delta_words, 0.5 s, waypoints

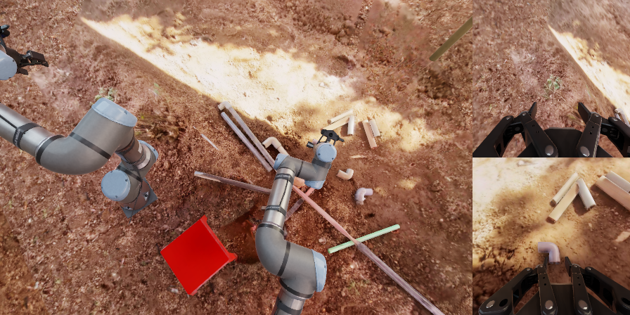R 420 1298 467, 19 91 37, 88 1 -47, 42. L -771 892 653, 8 93 36, 95 -18 27, 88. Camera 1320, 0 95 31, 100 0 0

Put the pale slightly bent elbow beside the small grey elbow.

R left 34 up 107 near 27 tipaway 0 open 1 L left 1 tipaway 0
